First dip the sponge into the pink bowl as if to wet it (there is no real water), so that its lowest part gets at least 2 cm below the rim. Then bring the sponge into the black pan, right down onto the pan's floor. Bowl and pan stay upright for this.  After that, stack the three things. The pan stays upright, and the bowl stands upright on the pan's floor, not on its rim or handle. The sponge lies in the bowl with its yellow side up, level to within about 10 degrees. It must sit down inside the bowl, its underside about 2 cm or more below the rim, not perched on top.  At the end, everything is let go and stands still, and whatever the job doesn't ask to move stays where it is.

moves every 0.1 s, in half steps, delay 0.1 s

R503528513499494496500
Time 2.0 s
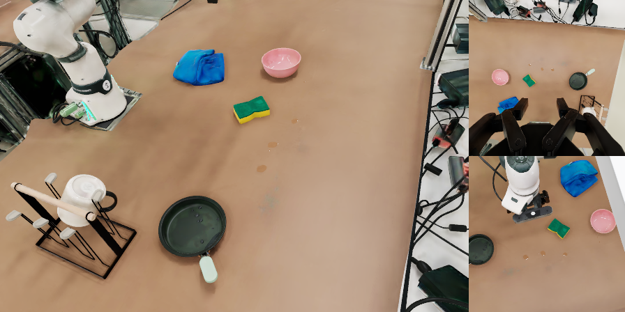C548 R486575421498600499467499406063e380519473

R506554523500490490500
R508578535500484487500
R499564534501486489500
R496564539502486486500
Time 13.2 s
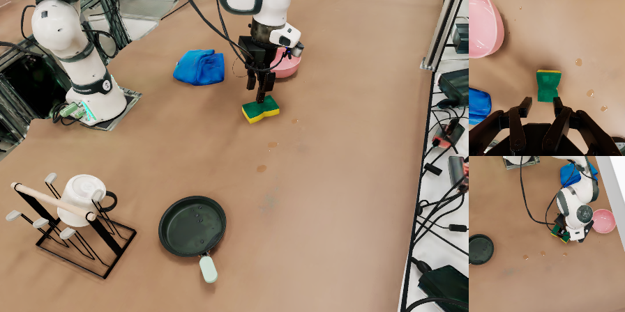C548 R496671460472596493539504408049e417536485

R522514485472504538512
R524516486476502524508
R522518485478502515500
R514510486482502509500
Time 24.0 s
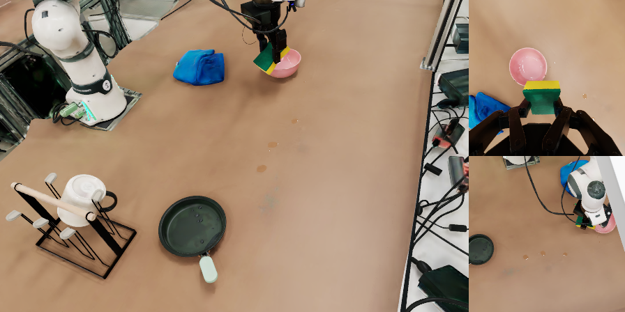C548 R511655488501600504554503416048e405528485

R538494557507490487490
R538498557507488487490
R541500554506488485490
R544500557507488484490
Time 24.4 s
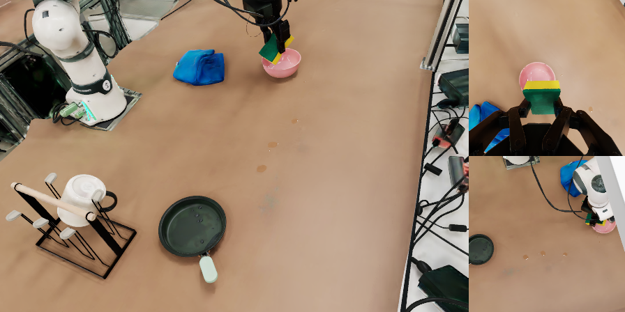C548 R516654500510599510556502417048e405528487

R539502556507488487490
R531502539505490491490
R529508530504490492490
R528510526504492492490
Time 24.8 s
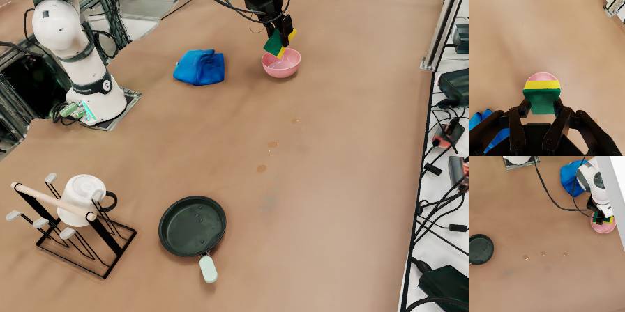C548 R519654507515598513559502419048e406529488

R527512524502492490490
R525512521504492492490
R522510518502492493490
R521508517502490493490
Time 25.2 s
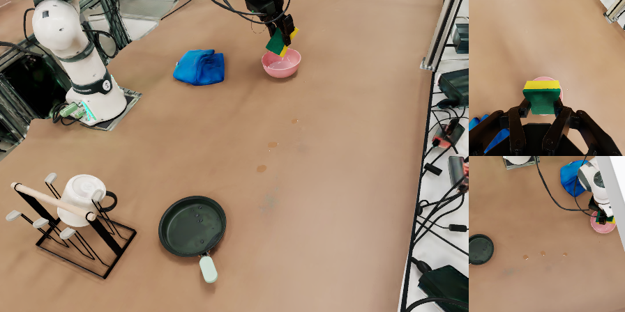C548 R521655510518597515559501419048e406529489

R523508515502490493490
R524508517502492493490
R521508514502492493490
R519506508502492496490
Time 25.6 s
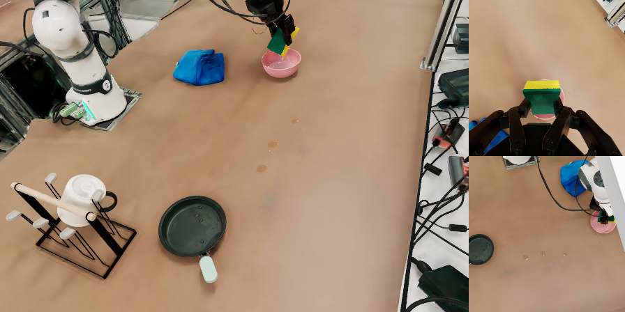C548 R522656512521597516560500420048e407530489

R517504505500492497490
R516502500500494497490
R516500500500494497490
R516500500500494497490
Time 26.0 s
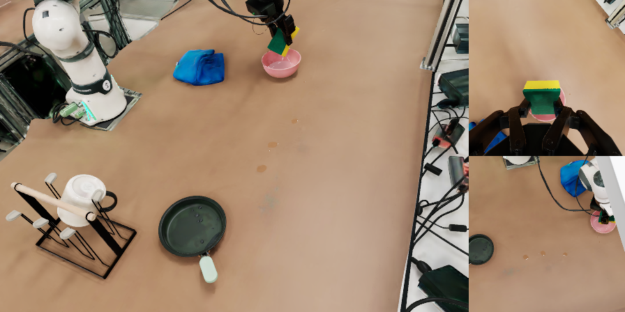C548 R522657513521596517561500421048e408530490

R514500502500494497490
R514500502502494499490
R514500502502494499490
R514500502502494499490
R514500502500494497490
R514500502499494498490
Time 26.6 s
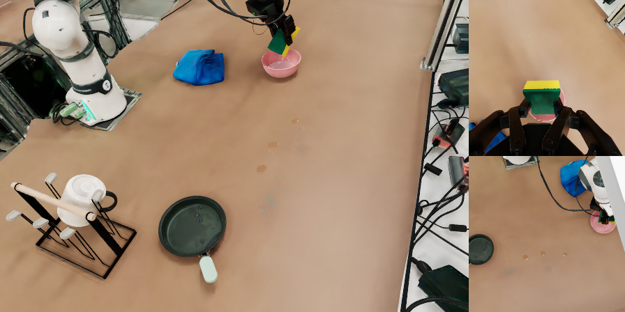C548 R523657513522596517561500420048e408531490

R514500502499494498490
R514500502499494498490
R514500502499494498490
R514520502499494498490
R513538500499494498490
R513558500
R512572498
R513572500
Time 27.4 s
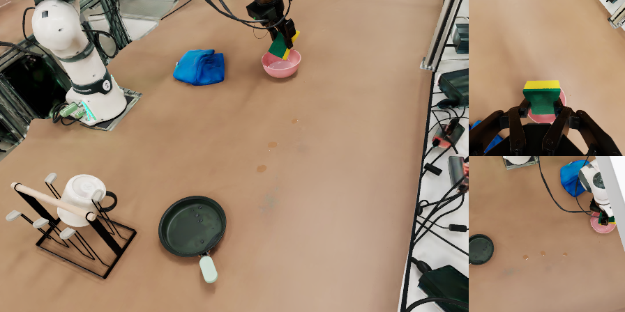C548 R523662513522596516562499421048e410532490

R511568501
R511548501
R514530502
R515508503
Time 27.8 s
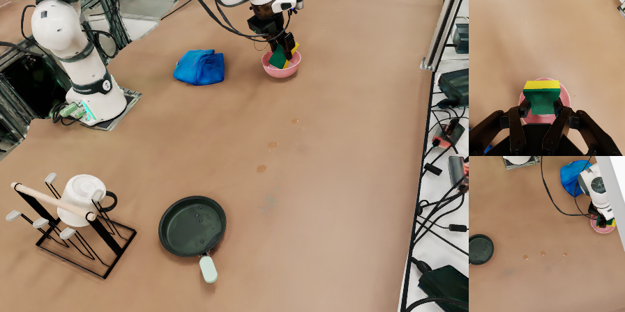C548 R522672512521596516562499422048e415536491

R515494503
R517460505
R515432503
R510402500509494492490
